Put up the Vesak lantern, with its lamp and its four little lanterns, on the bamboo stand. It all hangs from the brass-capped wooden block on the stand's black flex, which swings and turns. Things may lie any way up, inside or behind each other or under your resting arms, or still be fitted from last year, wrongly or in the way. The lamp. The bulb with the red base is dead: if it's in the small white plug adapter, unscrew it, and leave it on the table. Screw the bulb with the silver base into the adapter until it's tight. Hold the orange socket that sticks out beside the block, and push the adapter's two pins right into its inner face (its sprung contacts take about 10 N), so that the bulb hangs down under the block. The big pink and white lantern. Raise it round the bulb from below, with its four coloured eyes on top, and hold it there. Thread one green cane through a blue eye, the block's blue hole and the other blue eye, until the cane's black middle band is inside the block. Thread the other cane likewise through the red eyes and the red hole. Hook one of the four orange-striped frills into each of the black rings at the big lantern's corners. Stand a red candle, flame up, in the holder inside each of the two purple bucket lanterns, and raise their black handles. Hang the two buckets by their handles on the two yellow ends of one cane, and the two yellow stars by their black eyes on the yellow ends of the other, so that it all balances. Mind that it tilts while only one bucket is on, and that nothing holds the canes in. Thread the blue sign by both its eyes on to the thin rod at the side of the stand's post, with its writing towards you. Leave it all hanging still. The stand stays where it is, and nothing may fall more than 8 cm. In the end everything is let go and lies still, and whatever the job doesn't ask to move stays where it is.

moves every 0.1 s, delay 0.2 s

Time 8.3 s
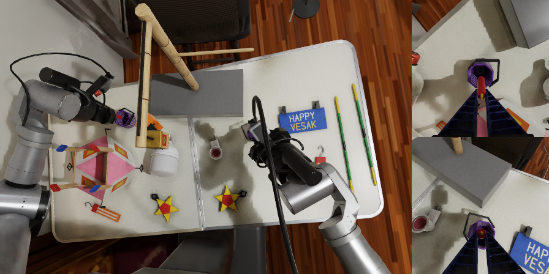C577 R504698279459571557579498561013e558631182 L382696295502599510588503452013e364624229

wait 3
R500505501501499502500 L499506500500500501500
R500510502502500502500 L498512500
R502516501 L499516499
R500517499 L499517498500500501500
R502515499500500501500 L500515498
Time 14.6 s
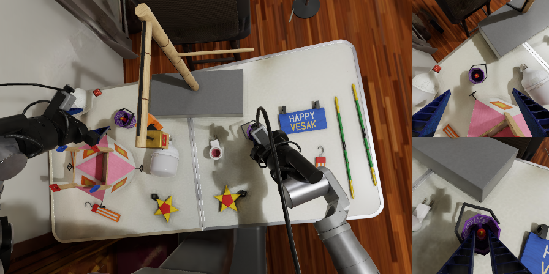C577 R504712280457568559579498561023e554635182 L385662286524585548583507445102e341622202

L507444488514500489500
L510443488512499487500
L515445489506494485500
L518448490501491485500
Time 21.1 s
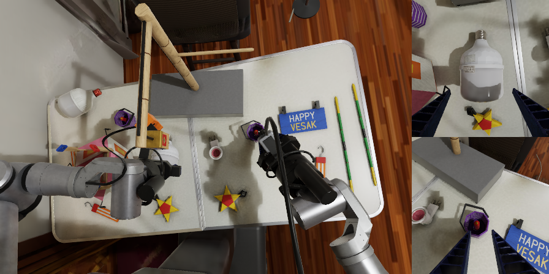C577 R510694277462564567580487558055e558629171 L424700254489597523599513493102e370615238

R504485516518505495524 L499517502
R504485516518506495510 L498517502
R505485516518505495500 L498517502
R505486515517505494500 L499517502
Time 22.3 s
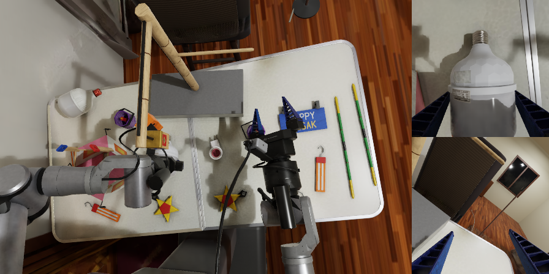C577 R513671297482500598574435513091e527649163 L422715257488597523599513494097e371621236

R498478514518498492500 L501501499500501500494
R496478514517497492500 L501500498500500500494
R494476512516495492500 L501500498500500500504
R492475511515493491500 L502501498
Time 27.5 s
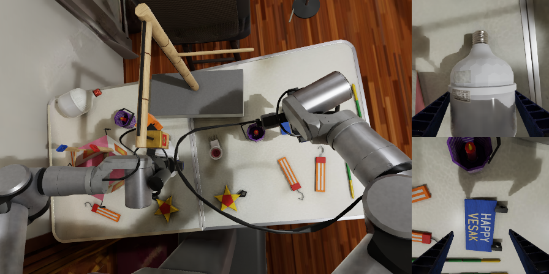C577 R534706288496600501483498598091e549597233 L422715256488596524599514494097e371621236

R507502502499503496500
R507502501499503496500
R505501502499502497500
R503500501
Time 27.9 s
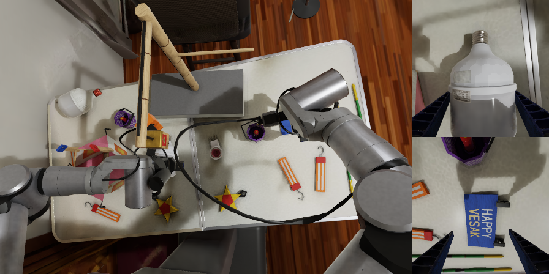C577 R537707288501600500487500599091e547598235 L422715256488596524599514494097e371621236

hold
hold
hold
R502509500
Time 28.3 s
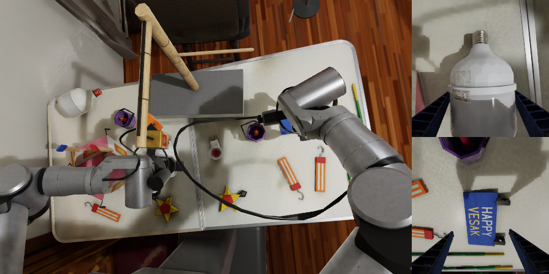C577 R538707288503600499487501599091e544600236 L422715256488596524599514494097e371621236

R502519501499501500500
R502525499
R502521500
R502514500
R501511500
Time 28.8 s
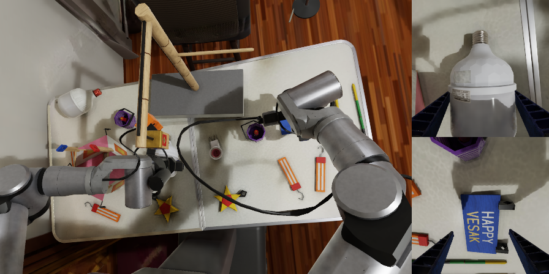C577 R538715288503600498488502599091e542604236 L422715256488596524599514494097e371621236

R500511500
R500511499
R501506500
R501505500
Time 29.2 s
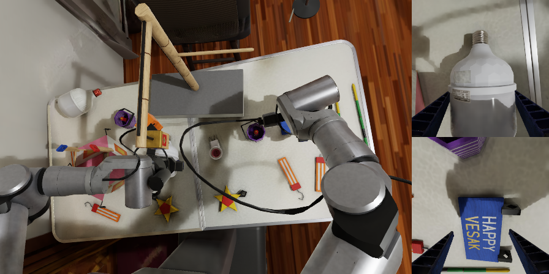C577 R538719288503600498488502599091e539607236 L422715256488596524599514494097e371621236

R500506500
R499507499
R500507500
R500507500
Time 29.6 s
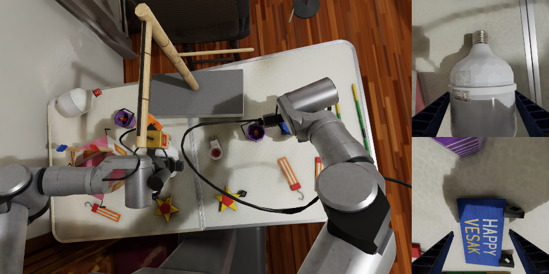C577 R538721288503600498488502599091e538609236 L422715256488596524599514494097e371621236

R500505500
R500502500
hold
hold
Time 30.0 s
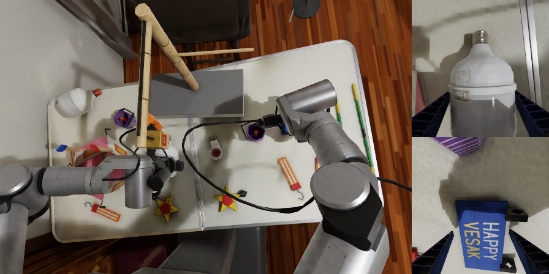C577 R538723288503600498488502599091e537611236 L422715256488596524599514494097e371621236

hold
R500501500499500500491
R500501500499500500491
R500501500500501500495
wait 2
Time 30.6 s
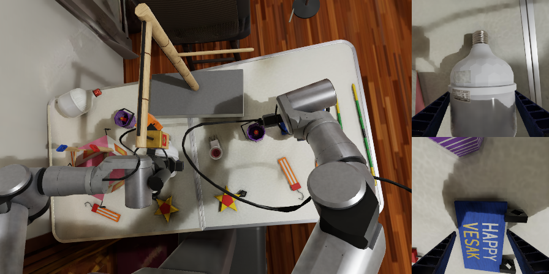C577 R538723288503600498488503599083e536612237 L422715256488596524599514494097e371621236

hold
R500504499
R500505499
R500505500
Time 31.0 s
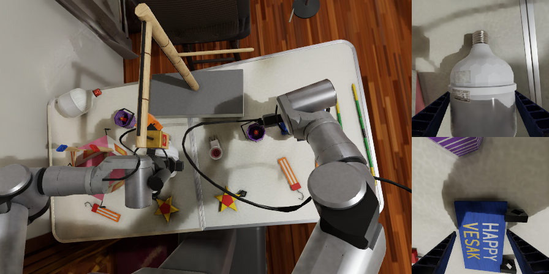C577 R538724288503600498489503599083e536612236 L422715256488596524599514494097e371621236

R500502500
R500501499
R500500498
R500500498499500500460
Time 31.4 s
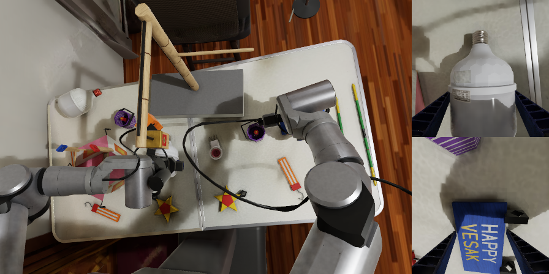C577 R538724288503600498489502599082e535613237 L422715256488596524599514494097e371621236

R500501498499499499460
R500501499500500499460
R500500499500500500460
R500500499500499500460
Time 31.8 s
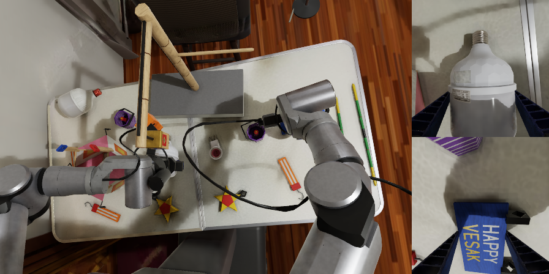C577 R538724288503600498489503599074e535613237 L422715256488596524599514494097e371621236

hold
R500502500
R501502500
R500502500
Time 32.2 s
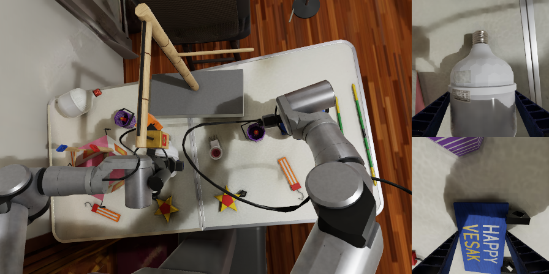C577 R538724288503600498488503599074e535613236 L422715256488596524599514494097e371621236

R500500500
hold
hold
hold
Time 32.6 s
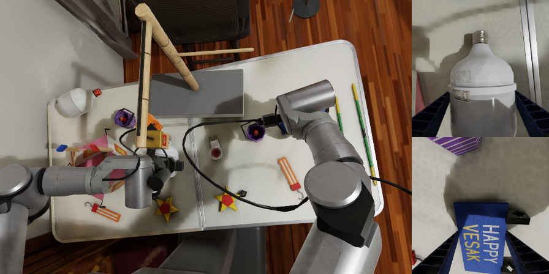C577 R538724288503600498488503599074e535612237 L422715256488596524599514494097e371621236

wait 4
R499493499500503500490 L502496497500503500500
R498486499500507500490 L503491496500505500500
R496489499500512500490 L505492495500508500500
R494496498500515500490 L506496494500510500500
R494499497500517500490 L507498492500512500500
R493499498500517500490 L507498493500512500500
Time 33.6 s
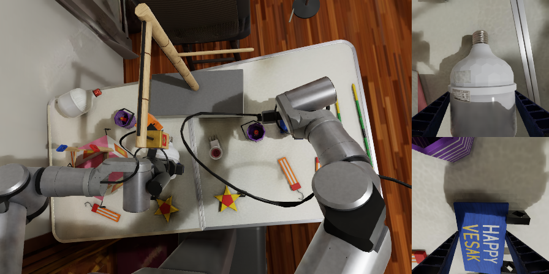C577 R537721287503600497506502600074e537610237 L424713254491597524598514484097e371620236

R493499498500517500490 L507499493500511500500
R494499498500517500490 L506499493500511500500
R495499498500517500490 L507499492500512500500
R494499498500518500490 L508499492501512499500
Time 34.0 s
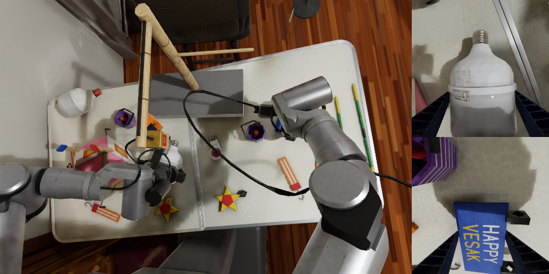C577 R535721286502600497531502595074e536610237 L426712251494597525594514468097e371619237

R495499498500518500490 L508499492501512499500e499503498
R495498499500517500490 L507499492500511500500
R495499499500517500490 L506501492500510500500
R494500499500516500490 L506501493500510500500
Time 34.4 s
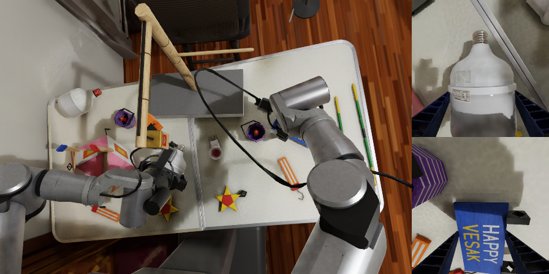C577 R533721285501600496555503584074e535610238 L429712248499597526587514453097e371619237

R496500500500510500490 L505501494500507500500
R498502501500504500490 L504501498500503500500
R500504501 L503502499
R500506500500502500490 L502503500500502500500
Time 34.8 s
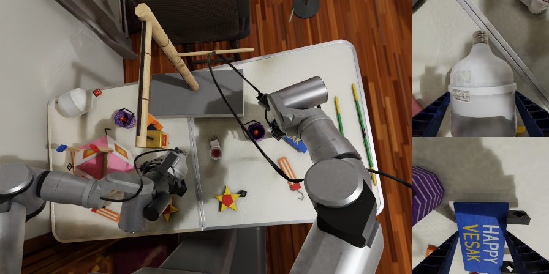C577 R531721285500600496567502574074e534611238 L430713246501596526582514445097e372620236

R500506500 L502504499
R499505500 L502504499
R500503500 L502502499
hold
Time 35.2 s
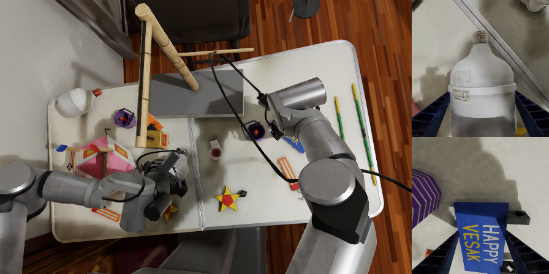C577 R531724284501600496568502573074e533612238 L431714246501596526582514444097e372620236

hold
R499500501500501500517 L501500499500501499514
R499500501500501500517 L501500499500501499507
R500500500500501500515 L499500499500500500505
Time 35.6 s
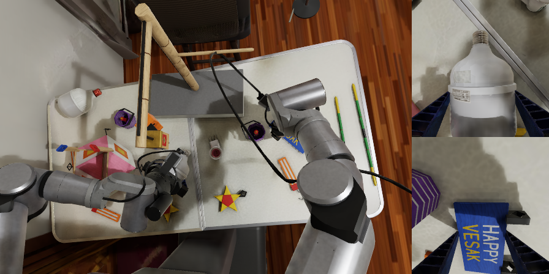C577 R531724284501600496568502573074e532613238 L431714246502596526581514444097e372620236

hold
hold
hold
hold
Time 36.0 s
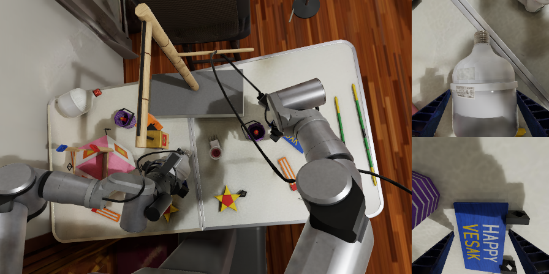C577 R531724284501600496569502573089e533612238 L431714245502596526581514443102e372619237

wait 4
R500493500 L500487497
R500486501 L500475493
R501479502501499501500 L504464494500501500494
R503476500501499502500 L506460494499501500494
R508483498502500505500 L519469503496505500488
R510491497503501507500 L530480510494508500488e520493511
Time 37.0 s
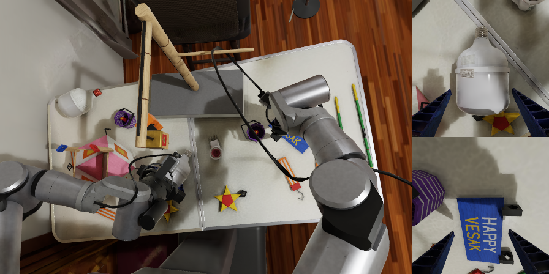C577 R532717284499600497569503572089e538608237 L431702241501597525581514443097e373616239

R512495495502502507500 L533485515494508500488e523497510
R514495494503502508500 L529487515495509495488
R518495493505502509500 L529488518496512490488
R523495489507501509500 L524491518498512487488
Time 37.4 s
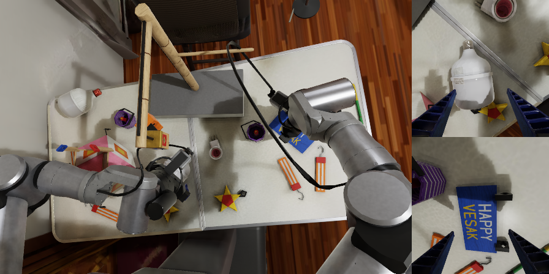C577 R537714283488599501570508571089e549603231 L442696244505599515572507431080e377613242

R521495487508501509500 L520494518500510486493
R521495481509500507500 L517501515502509485500
R520496477509499506500 L519505514504508484500
R514498476507498503500 L518512514506505488500
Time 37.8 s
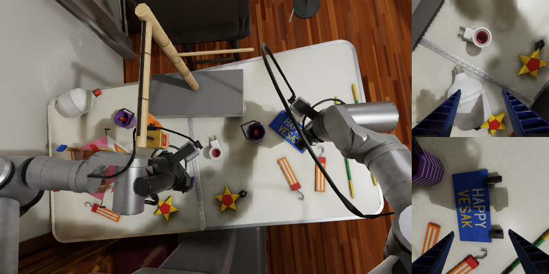C577 R546711278477596513571507571089e560600220 L452694251527596511559493420068e373612241

R509499481506499501500 L517515513507503492500
R503499485504498501500 L515516508506502494500e501520490
R503499488503498500500 L512513506505501495500e500517490
R502499492 L510510505504500496500
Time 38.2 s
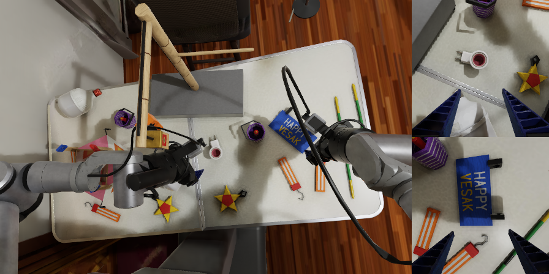C577 R551710269474594521569503572089e567595210 L459699256540590518553493415068e370617237

R501500493502500500500 L508508505504500498500
R502500495 L506508502
R501501495 L506506502502500499500
R501501496501499500500 L505505503
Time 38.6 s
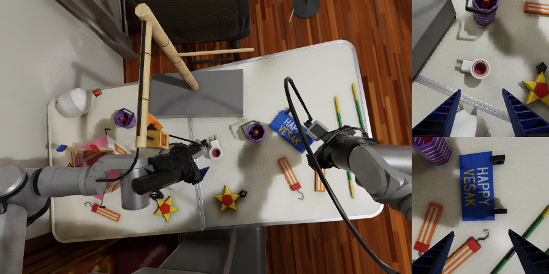C577 R551710267474593524569501573089e569593207 L462703257543587522553495415068e371621235

R501501496 L504505501501499499500
R501500496 L504504502502499499500
R501499498 L505505501
R501500498 L504504501501500499500
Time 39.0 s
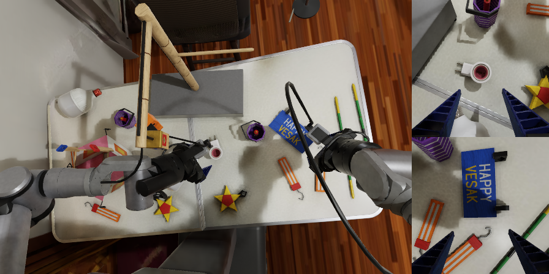C577 R552710265474593524568500573089e570593205 L463705259544586525554497416068e372623234

L502501501
hold
hold
hold
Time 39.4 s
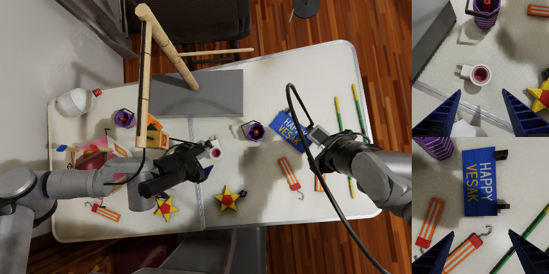C577 R552710265474593524568500573089e570594205 L464706259545586526554498416068e373625234

R496511503 L505508503
R493521506 L509516507499500500500
R496516503 L506513504
R500513503 L504510505
R499516504 L507511505
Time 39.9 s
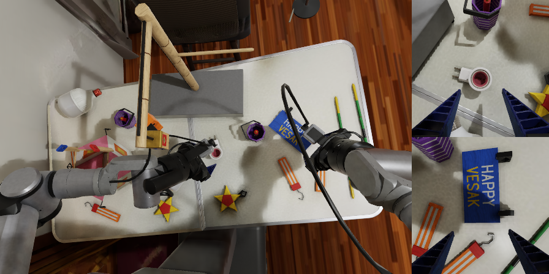C577 R549715266473593525568500573089e568597207 L466710260545586525554497416068e375626234

R498513502 L505509504
R500510502 L504508503
R499510503 L504508502
R498511503 L504507501
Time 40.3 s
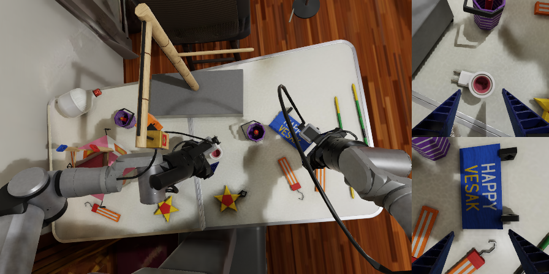C577 R548720268473593525568500573089e566602209 L468714262545586525554497416068e378628233

R500509502 L503506501
R501505501 L503505501
R501501500 L503505501
L503505502
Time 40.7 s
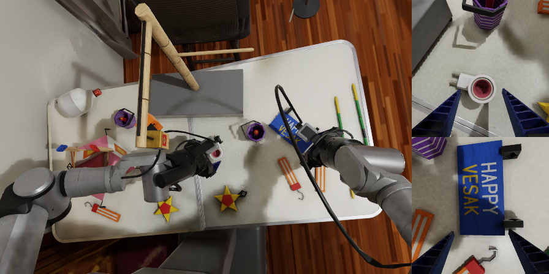C577 R548723269473593525568500573089e565604210 L469716263545586525554497416068e380629233

L504506501
L503506501
L502504500
L501501500499500500460
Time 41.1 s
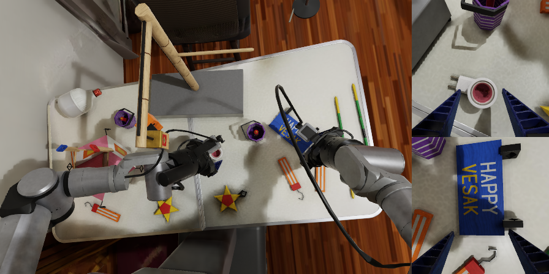C577 R548723269474593525568500573089e565604210 L470718263545586525554497416068e382629233

L501500499499500500460
L501500501500500500460
L502499501501501500460
L502499501501501500460
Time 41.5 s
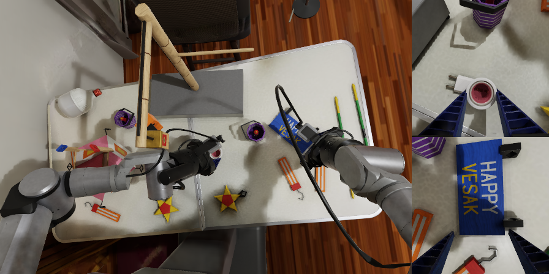C577 R548723269474593525568500573089e565604210 L470718263544586525554496416046e382630233

L501499501500500500460
L501499500
hold
hold
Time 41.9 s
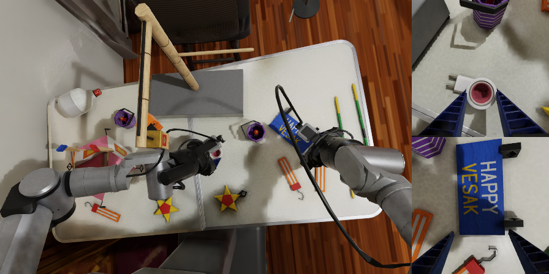C577 R548723269474593525568500573089e565604210 L470718263544586525554496416046e382630233

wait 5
R500500500500499500493
R500502501500499500493
R500502501500500500495
hold
hold
